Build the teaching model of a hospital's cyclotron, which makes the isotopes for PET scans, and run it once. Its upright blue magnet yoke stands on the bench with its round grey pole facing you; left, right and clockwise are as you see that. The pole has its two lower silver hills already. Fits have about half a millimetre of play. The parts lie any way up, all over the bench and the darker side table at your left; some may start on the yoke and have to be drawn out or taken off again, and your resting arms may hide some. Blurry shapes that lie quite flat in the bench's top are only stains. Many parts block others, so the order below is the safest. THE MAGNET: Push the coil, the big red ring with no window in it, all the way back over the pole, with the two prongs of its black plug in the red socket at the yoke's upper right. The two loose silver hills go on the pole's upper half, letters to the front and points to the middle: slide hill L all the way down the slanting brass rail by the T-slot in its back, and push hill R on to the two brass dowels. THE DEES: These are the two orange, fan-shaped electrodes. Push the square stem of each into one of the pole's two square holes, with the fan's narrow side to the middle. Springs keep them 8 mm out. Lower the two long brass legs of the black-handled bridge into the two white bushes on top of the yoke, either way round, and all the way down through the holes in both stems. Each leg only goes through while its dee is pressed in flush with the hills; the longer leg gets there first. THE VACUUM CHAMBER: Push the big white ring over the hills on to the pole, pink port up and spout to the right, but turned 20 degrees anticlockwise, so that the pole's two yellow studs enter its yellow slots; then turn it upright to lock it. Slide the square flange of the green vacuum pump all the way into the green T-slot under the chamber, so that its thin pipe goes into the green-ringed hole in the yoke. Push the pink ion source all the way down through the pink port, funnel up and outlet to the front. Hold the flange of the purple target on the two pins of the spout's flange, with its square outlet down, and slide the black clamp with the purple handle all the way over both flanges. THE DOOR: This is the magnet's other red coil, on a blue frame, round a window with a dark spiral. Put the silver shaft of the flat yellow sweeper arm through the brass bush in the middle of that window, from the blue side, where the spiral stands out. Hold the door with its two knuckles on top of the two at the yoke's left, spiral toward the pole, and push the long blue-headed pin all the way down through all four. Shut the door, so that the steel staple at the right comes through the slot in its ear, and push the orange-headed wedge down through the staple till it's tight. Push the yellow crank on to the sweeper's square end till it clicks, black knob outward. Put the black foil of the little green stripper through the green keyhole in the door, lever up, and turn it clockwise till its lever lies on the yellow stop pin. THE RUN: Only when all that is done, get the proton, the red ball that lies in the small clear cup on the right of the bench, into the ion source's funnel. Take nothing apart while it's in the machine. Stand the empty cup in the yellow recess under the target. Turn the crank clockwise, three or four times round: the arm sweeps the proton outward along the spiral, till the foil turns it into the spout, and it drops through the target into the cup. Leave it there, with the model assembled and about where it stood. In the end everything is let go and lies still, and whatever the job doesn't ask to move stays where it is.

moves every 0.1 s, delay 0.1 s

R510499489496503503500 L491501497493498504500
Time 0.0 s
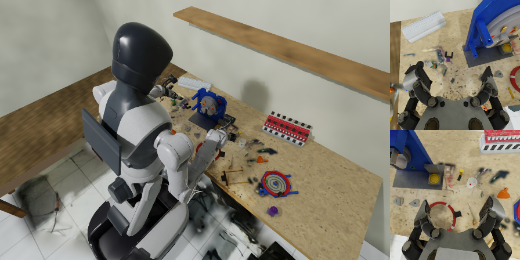C550 R556741448543559568585500447121e486733349 L470729529563556554564503423121e382729445

R519497477492506506500 L482503494486497507500
R527492473493509504500 L476496494485496506500
R527491474494510503500 L470496492485496506500
R525493473494511503500 L468496492486495506500e445478552
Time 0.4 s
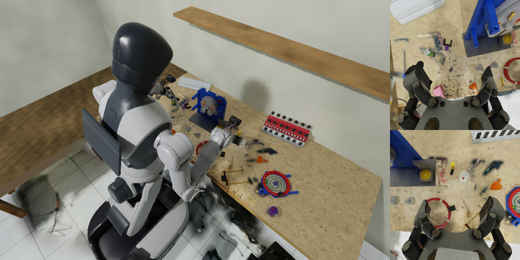C550 R563740440544569558579501439121e491733351 L462731525554572543567494426121e382727452

R526493473495511503500e525495495 L467496493488495507500e410455576
R525493473495510503500e527493491 L460501493491496515500e414435578
R527493470494510501500 L462501493493494517500
R527493472495511501500 L470499495496492517500
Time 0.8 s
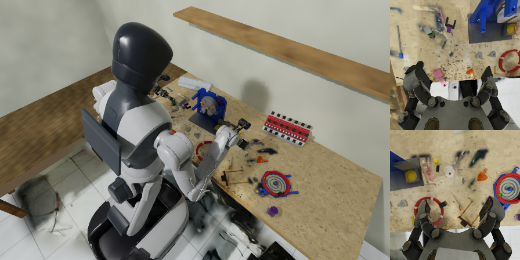C550 R572738429548575545569499428121e501731349 L449730521541585532575488435121e358711475

R526494472495511502500 L476497497498491516500e481423554
R527495469493510500500e550462453 L486497500500496510500
R528494468493510500500 L494498503502500504500
R527495468494509501500
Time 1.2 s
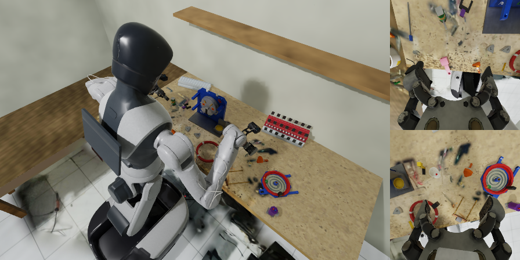C550 R582736419551579533557498418121e517721337 L442729520523592532582499442121e350688491

R526495470495510501500 Le497482507
R526495470496511500500e520472481 Le496478508
R526495470496510500500 L498499502
R526496470497510500500
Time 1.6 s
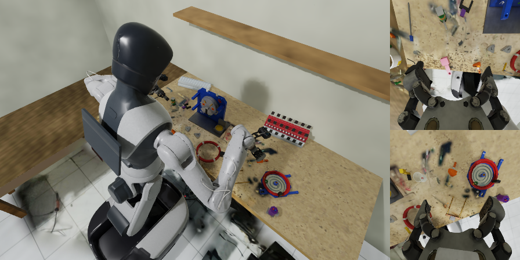C550 R592734408553582521544494411121e526710329 L441729520523592533582500442121e349684493

R525496471499510501500e510480487
R515497482499506501500e509479486 Le497482506
R515498481498505499500 Le497480507
R514500482500505500500 L498500501
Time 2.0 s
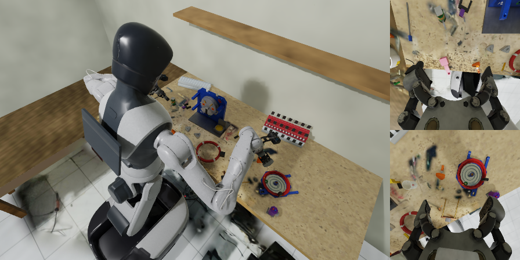C550 R601733399555583514534493406121e529703324 L442729520524592532581499442121e348682494

R514500481501505500500e503486489
R509500489500503500500e505482489
R508501488499502499500
R508502490501502500500 Le499488504
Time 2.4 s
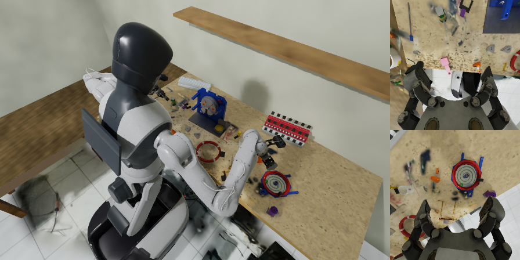C550 R605732394556582512529494405121e530699321 L441729520523592533582500442121e348680494

R507503490502502500500 Le499488504
R506502492e499492492
R504503493501502500500e501489491
R506500491
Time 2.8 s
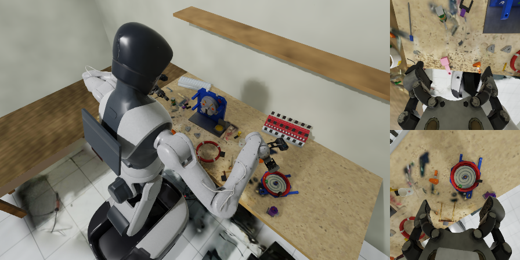C550 R608733391556582513528496404121e529699319 L441729520523592533582500442121e348677495

R505501493501501500500
R505501493
R503502495501501500500
R501501498e500495496 Le500493502
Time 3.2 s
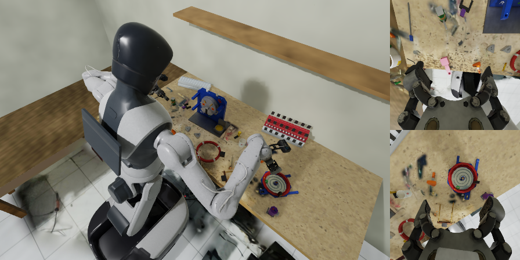C550 R610733388557581513526497404121e528698318 L441729520523592533582500442121e348677495

Re501494497 Le500493502
R501500498
hold
hold
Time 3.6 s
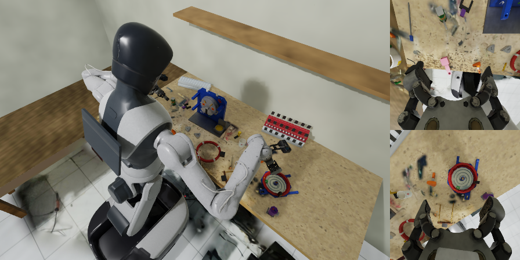C550 R610733388557581513526498403121e528697317 L441729520523592533582500442121e347675495

hold
R489500506499494501500 L489500506501494500500
R479500513498487502500 L478499512503487500500
R473497519498485502500 L470500514503487500500
R471497519498488502500e501487492 L469502512502489499500
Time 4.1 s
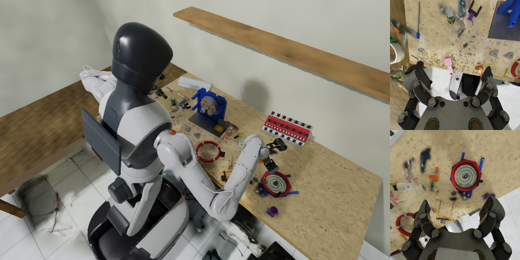C550 R604733391553583518537496407121e528696316 L436728524520590538588501452121e345676493

R470497521499489502500e503484493 L467502514502490500500
R471496519498489501500 L467502513501490500500
R470497519498490501500 L467501514501491500500
R469498521499490501500 L467500515502491500500
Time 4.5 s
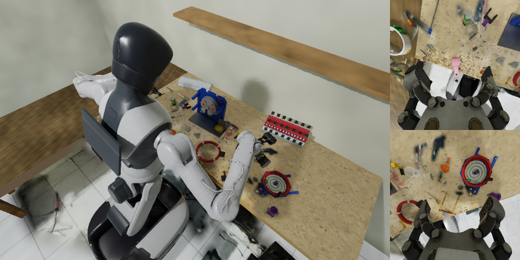C550 R594732398548584523549496413121e528692314 L425728529515589543593502464121e338679484

R469498521499490501500e508484499 L467500516502491500500
R470497521499490501500e511480500 L468501515502492500500
R471497519498490501500 L468500515502491500500
R470497520498491501500 L467500515501491500500e491501481
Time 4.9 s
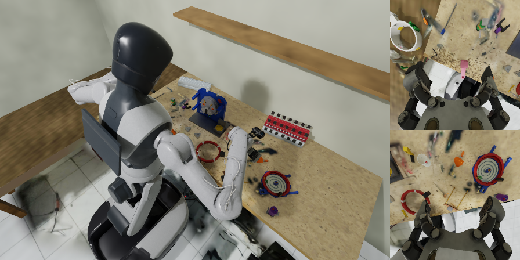C550 R579732407542586529562496422121e531687314 L410727536509587548597503477121e333684473

R470496521499491501500 L468500516501492500500e492500482
R470495521499490501500 L467500515502492500500
R470495521499490501500e512491510 L467500515502492499500
R470495522499490501500e511497513 L468500516502492499500
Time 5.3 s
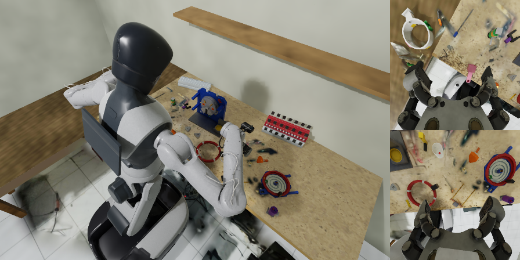C550 R566732415536588532572496430121e535684317 L397727542504586551599503488121e330685466

R472494521499490500500 L468500516502491500500e496500489
R471494523500490501500 L468499516502491500500e496498490
R469495524500490502500 L467500515502492500500
R468495524500490502500 L467500515502492500500
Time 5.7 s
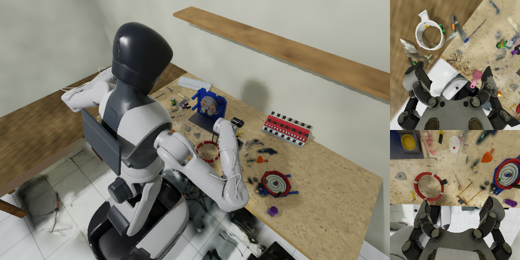C550 R555731422530589533580495440121e539686323 L384727549498584554600502500121e329686461

R468495524500489502500e510505521 L468500515502491500500
R468495524500488502500e511501522 L468499516502491500500
R472494521500486501500 L468499516502491499500
R473495520500483502500 L469499516503491499500
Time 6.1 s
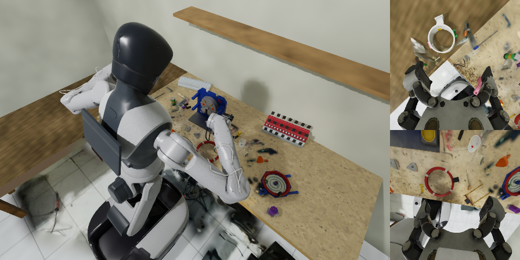C550 R542730430522591536589497454121e542690331 L371727555491583555599502513121e329687458

R483497513500490501500 L482499510502495500500
R495498506e506490504 L485499508501495500500
R500499502e507484499 L482499510501494500500
R503498499 L482499511502494500500
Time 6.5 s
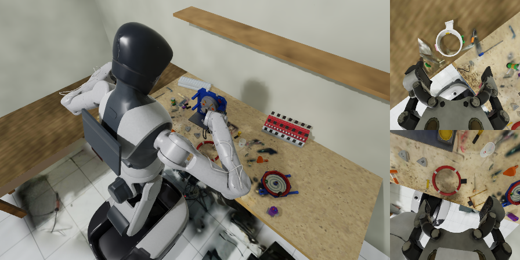C550 R536729434516591538594499465121e544690336 L362727559486582556598502522121e329688457

R502499499 L488498507502496499500
L491499505501496499500
Re505487499 L491500505501495500500
Re506484499 L492499506502495500500
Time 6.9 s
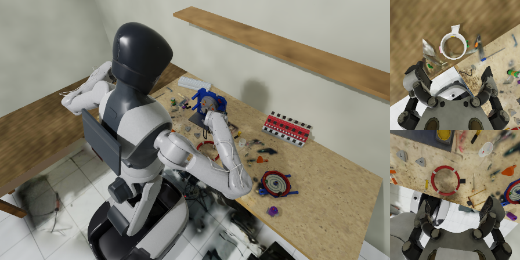C550 R536729434516591538594498465121e545688335 L357726561483581556596500529121e330689458

R503499499 L494499505502496500500
L494500504501497500500
L494500504501497500500
Re504487499 L494500504501496500500
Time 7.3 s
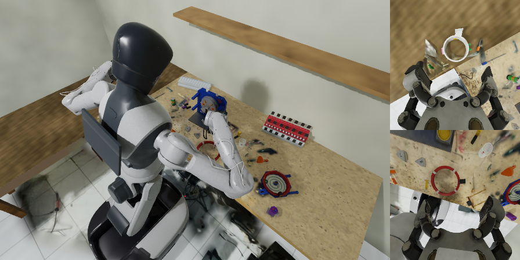C550 R536729434517591538594498465121e546685335 L354726563479580557594500534121e330689458

Re504486499 L496500503
R503499498 L499500502e503506501
Le503506500
hold
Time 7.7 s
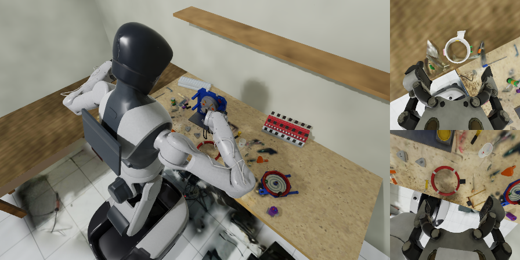C550 R537729434517591538593498465121e546682335 L353726564477579557593500537121e330690459

hold
hold
hold
hold
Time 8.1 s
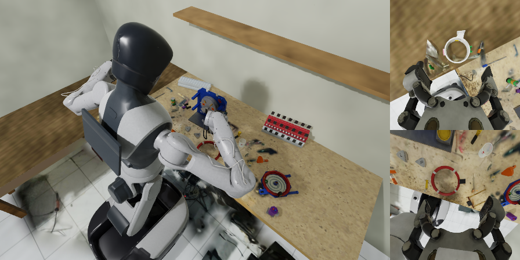C550 R536729434517591538593498465121e547681334 L353726564478579557593500537121e331691459

hold
hold
R504512500494499502472
R508524500488499504472
